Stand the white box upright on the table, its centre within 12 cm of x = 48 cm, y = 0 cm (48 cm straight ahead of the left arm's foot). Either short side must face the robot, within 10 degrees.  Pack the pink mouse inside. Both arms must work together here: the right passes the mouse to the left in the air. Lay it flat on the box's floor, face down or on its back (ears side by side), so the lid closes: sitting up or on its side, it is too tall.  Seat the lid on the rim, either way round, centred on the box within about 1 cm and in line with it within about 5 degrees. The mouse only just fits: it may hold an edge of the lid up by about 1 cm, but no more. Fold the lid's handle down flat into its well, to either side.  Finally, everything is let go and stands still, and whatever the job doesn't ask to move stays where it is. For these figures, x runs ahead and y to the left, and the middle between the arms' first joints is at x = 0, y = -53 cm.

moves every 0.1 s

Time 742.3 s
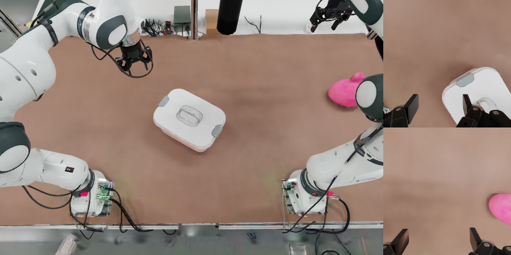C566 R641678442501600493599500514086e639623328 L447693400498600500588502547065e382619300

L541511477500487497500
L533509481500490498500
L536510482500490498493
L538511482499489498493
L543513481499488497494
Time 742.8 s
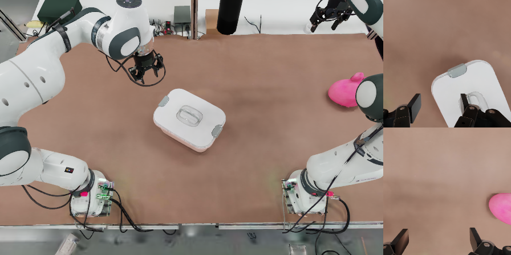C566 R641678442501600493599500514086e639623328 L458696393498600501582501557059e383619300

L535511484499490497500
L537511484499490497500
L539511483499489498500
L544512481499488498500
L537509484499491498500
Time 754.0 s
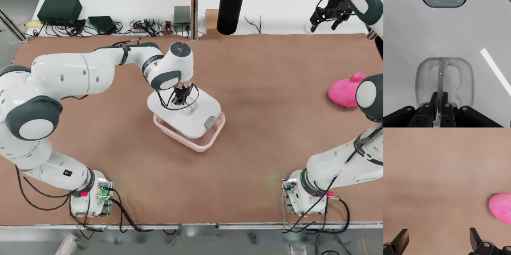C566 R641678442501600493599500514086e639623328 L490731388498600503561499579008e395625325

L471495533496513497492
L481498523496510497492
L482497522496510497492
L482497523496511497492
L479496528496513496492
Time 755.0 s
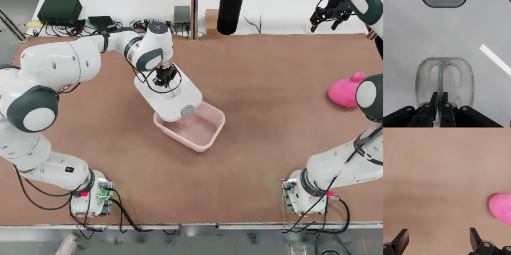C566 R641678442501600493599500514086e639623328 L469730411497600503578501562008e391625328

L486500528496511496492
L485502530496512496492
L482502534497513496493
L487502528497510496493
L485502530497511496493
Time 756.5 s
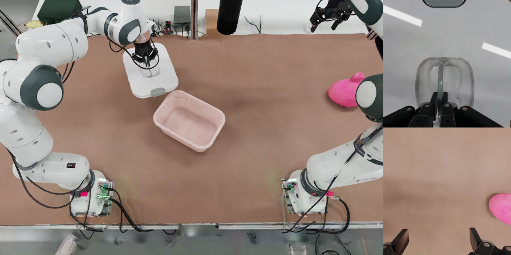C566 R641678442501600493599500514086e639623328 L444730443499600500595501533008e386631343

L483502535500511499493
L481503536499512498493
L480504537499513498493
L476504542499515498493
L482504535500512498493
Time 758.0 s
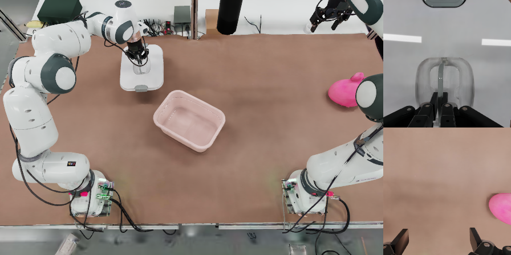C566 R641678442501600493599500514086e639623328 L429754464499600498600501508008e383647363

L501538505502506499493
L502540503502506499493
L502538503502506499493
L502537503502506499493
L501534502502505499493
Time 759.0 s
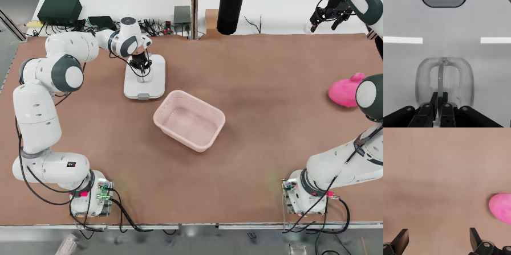C566 R641678442501600493599500514086e639623328 L429774465500600498600501504008e383655369

L501515502502504499493
L501515502502504499493
L501515502502504499493
L500513502502503499493
L500510502502503499493
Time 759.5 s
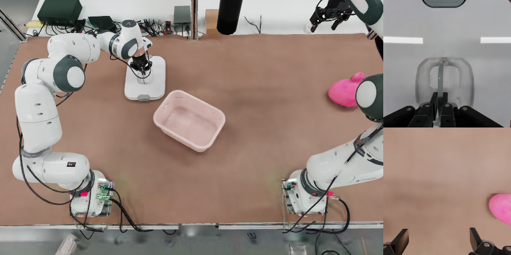C566 R641678442501600493599500514086e639623328 L429778465500600498600500504008e384657370

L500507502502503499493
L501506502502503500493
L501505502502504500493
L501505501501503500493
L501504500
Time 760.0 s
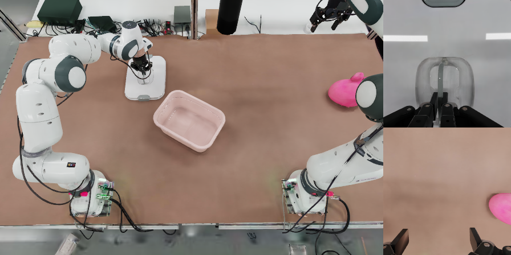C566 R641678442501600493599500514086e639623328 L429779465500600500600500502008e384657370

L500502499
hold
hold
hold
hold
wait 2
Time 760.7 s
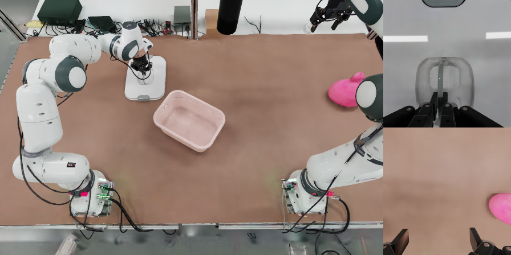C566 R641678442501600493599500514086e639623328 L429779465500600500600500501008e384657370

L500500500500500499540
L500500500500500499540
L500500500500500499540
L500500499500500499528
L500500499500500499516
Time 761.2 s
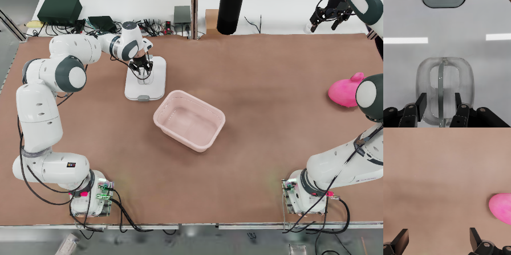C566 R641678442501600493599500514086e639623328 L429779465500600500600500500045e384657370

hold
hold
hold
hold
L502499499
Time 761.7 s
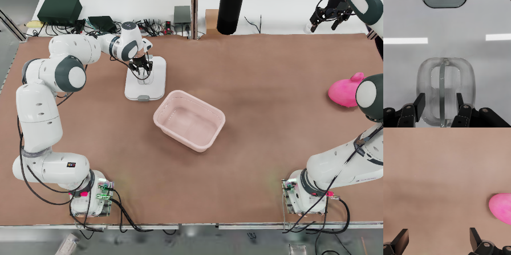C566 R641678442501600493599500514086e639623328 L428780466500600500600500500047e384657370

L502499499
L502499499
L502499499
L502484499499499500500
L501469499499498500500
L500464499499497500500
L498454498499497501500
L497451497498496502500
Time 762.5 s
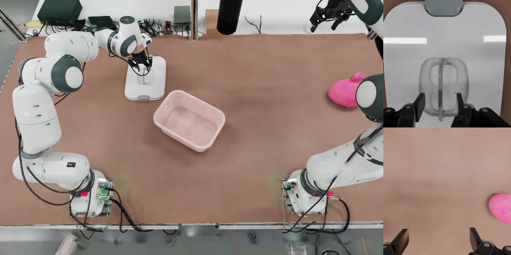C566 R641678442501600493599500514086e639623328 L430770466501600501600499502047e384653367

L497449496498496502500
L498462497498497502500
R505505499498497499500 L499462498498496501500
R511510499496494498500 L500461498498495501500
R516514498495491497500 L500455499498495501500
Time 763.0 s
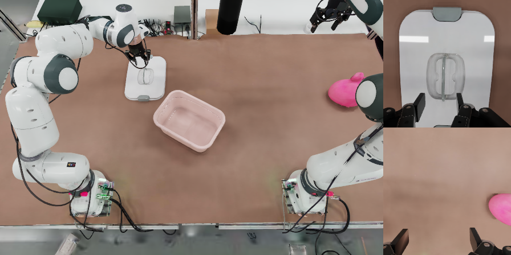C566 R642679442501600492599500516086e639623329 L429755465500600500600500504047e384647362

R516513498495493497500 L500464500499495501500
R520516498494491496500 L505461498499494502500
R524518497492489495500 L510461494498493502500
R528520497491487494500 L515457491498492502500
R522516498493490495500 L513467493498493502500
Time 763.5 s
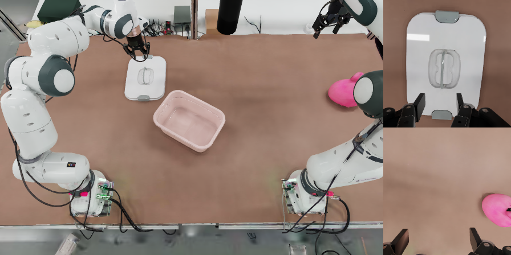C566 R648685441506599486596498527086e639624332 L432741463500600499600500507047e384642358

R522516499493490496500 L519470489499490503500
R523516499493489495500 L525475485498487503500
R527517498491487495500 L531475480498483504500
R522513498493490496500 L525480485498486503500
R523514499493489496500 L527483483498487503500
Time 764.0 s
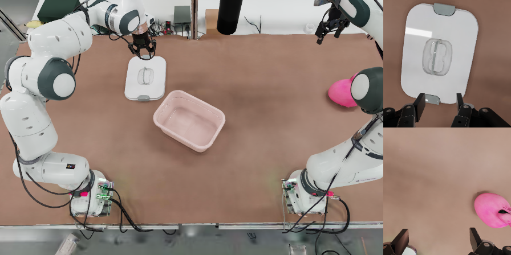C566 R654692440512597479592497539086e639626335 L441733456498600498598503519047e388639354

R524514499492488495500 L528486482498486503500
R527516498491487494500 L532488478498485504500
R521513499493490496500 L526490484498488503500
R522514499493490496500 L528490482499488503500
R524515499492489495500 L530489481499486503500
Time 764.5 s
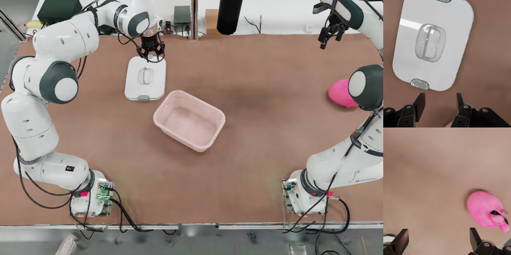C566 R661697439519595474586496551086e639628339 L452731448496600496595505530047e392638352

R528517498492487495500 L533488478498485504500
R522514498493490496500 L526489483498488504500
R522516498493489496500 L528489482499488504500
R524517498492488495500 L530489482499486503500
R527519497492486495500 L534489479499485504500
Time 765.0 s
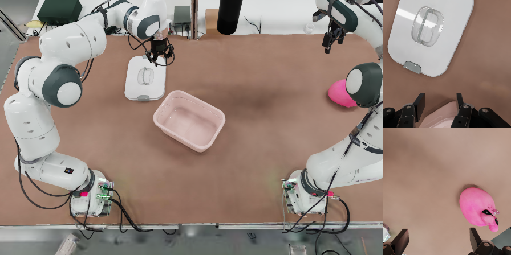C566 R668703439527591469579497562086e640629342 L463728440494600494591508541047e396638350

R522516498494489496500 L527490484499487503500
R523517499494489496500 L529489483499487503500
R524517499494488496500 L531489483498486503500
R527519499493486495500 L535489480498485504500
R522516500494489496500 L528491486498488503500
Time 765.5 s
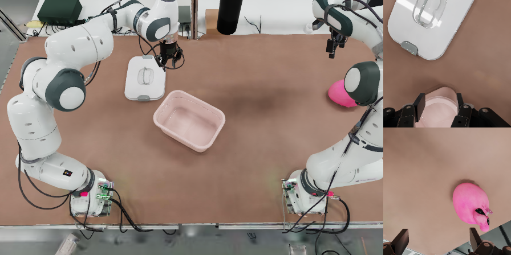C566 R675709438535587466570500572086e640631344 L474725431493599492585510552047e400638348

R523518500494489496500 L532493485499488503500
R524519500493488496500 L535494485498487503500
R527521500493486495500 L539494482498485504500
R522517500494489496500 L532496487498487503500
R523517500494489496500 L534496487498487503500
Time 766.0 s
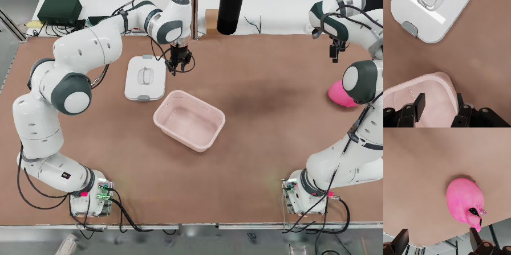C566 R682715437543583464561503580086e640632346 L486723422492599490579513560047e405640347

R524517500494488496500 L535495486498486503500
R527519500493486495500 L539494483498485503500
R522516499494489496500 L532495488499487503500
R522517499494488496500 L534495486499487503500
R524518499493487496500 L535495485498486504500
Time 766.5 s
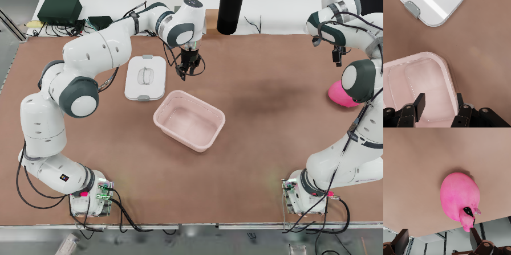C566 R688720437551578464550507586086e641633347 L497721414491599487571515569047e411643347

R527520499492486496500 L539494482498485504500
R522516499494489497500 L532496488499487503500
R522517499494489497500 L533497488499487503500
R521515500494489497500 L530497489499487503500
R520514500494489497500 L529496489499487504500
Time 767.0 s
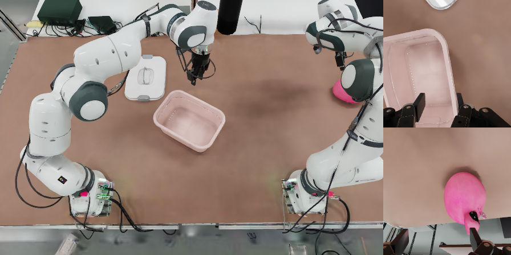C566 R695726436558574465540512591086e641634349 L508718406491598485562518576047e417647347

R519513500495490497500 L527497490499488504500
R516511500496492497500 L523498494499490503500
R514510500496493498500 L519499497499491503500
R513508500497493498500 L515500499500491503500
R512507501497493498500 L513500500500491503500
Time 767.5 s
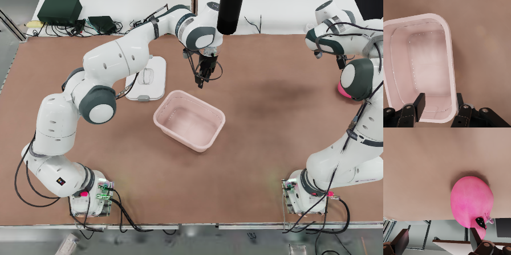C566 R699729436562571466534515593086e642635349 L515717402491598483557519580047e422652347

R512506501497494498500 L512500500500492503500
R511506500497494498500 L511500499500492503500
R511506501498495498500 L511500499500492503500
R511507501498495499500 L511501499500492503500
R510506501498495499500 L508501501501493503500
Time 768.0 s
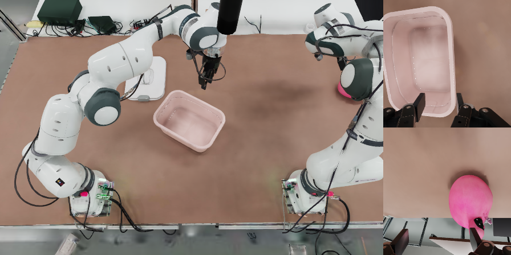C566 R700731436564569467531516594086e642635350 L519716400491598482554521581047e425655347

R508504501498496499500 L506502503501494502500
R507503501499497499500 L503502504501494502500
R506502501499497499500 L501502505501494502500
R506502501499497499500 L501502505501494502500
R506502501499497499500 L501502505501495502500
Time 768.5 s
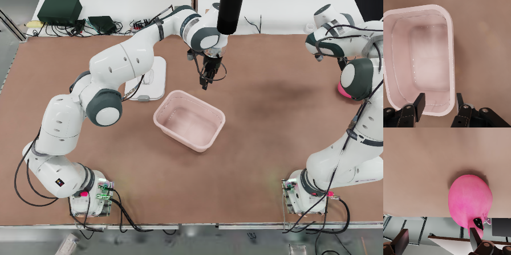C566 R701731436565569468529517594086e642635350 L519717400491598482552521583047e426656347

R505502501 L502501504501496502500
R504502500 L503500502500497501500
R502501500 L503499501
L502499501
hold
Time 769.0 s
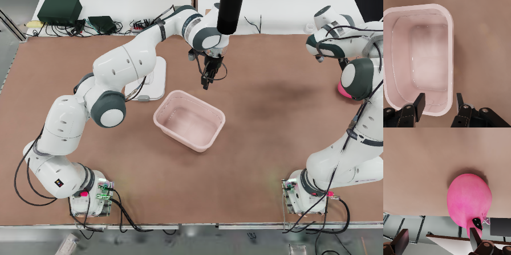C566 R702732436566568468528517595086e642635350 L520717400490598482549521584047e428658347

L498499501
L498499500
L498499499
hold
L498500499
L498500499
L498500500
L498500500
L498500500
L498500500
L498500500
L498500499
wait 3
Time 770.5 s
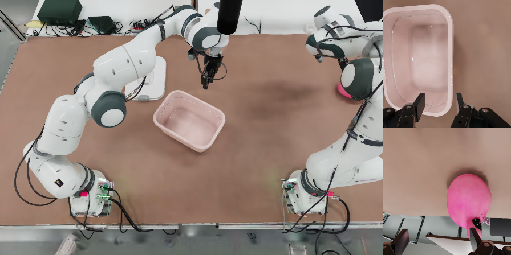C566 R702732436566568468527517595086e642635350 L520717401490598481549521585047e428658347

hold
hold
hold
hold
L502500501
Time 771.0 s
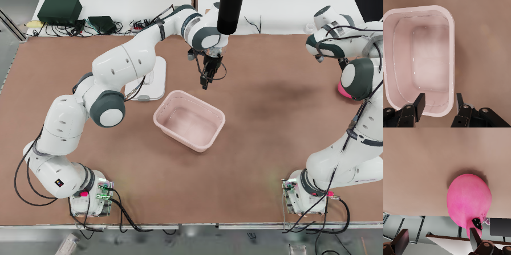C566 R702732436566568468527517595086e642635350 L519717400490598481549521584047e427657347

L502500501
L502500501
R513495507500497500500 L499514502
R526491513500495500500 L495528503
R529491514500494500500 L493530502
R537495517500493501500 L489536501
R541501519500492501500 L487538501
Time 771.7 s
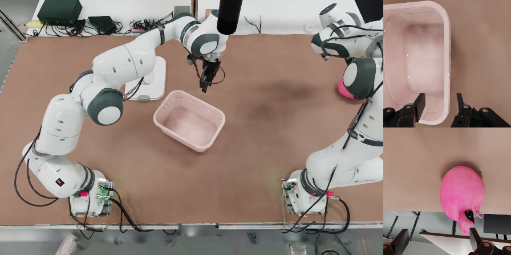C566 R710729439568568473522517596086e644635350 L519727402491598481549521585047e425656348

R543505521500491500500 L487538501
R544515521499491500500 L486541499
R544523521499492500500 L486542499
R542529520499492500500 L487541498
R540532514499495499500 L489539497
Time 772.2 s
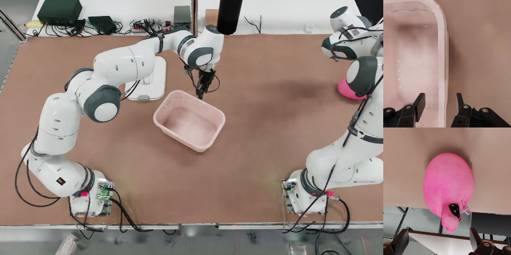C566 R725734445570569480512516598086e649638353 L515743402491598481549521585047e423655349

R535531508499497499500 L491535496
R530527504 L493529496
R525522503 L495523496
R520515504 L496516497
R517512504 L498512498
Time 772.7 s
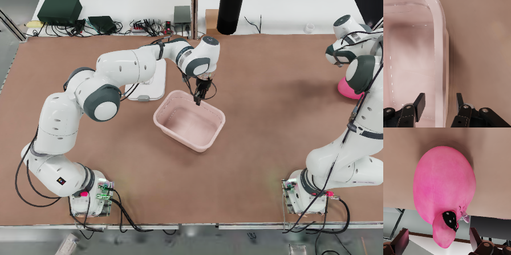C566 R733743444570569480511517598086e652642356 L512755401490598481548522585047e422655350

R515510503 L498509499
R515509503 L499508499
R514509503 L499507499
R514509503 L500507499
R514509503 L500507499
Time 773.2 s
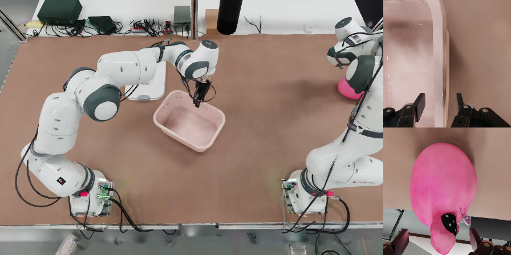C566 R736745444570569480510517598086e654643357 L512758400490598481548522585047e422655350

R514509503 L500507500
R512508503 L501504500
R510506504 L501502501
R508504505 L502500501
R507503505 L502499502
